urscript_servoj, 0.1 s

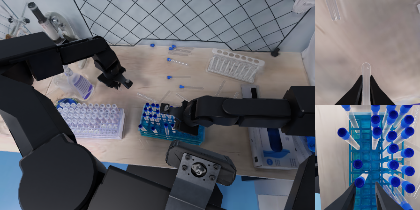R joints -81 19 102 -120 -75 -4 56, 372 62 110, -6 43 -90, 99 15 0, 29. L joints 84 -61 -104 89 31 -70 -28, 479 365 40, -7 -4 -100, -95 30 5, 10. Torso joints 120. Base. Camera 160 35 722, 39 17 -91, 33 -94 -4
servoj([-1.4086, 0.3324, 1.7746, -2.0963, -1.3150, -0.0722, 0.9822]) # right
rq_move(181) # right
servoj([1.4592, -1.0626, -1.8126, 1.5446, 0.5470, -1.2299, -0.4958]) # left
rq_move(229) # left
set_torso([0.120])
set_base([0.000, 0.000, 0.0000])

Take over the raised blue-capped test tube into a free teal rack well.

servoj([-1.4538, 0.3299, 1.7635, -2.1068, -1.3125, -0.0940, 1.0221]) # right
rq_move(179) # right
servoj([1.5598, -1.0675, -1.8812, 1.5297, 0.8965, -1.1765, -0.7818]) # left
rq_move(255) # left
set_base([0.000, 0.000, -0.0002])
